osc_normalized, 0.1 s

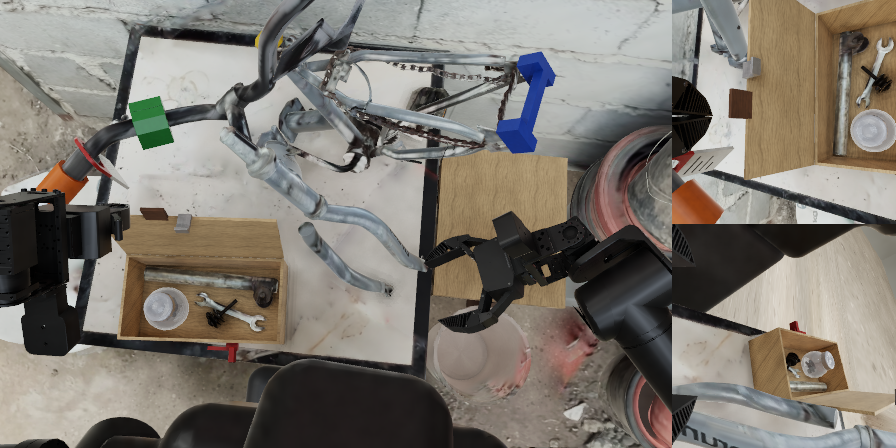R 244 -119 185, -35 81 -47, 92 20 -33, 94. L 301 320 328, 39 -3 -92, -3 100 -5, 0. Camera 155 13 1051, 22 2 -98, 9 -100 0

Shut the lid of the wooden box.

[0.000, 0.000, 0.000, 0.000, 0.000, 0.000, -1.00, 0.003, -0.001, 0.008, 0.000, 0.000, 0.000, 1.00]
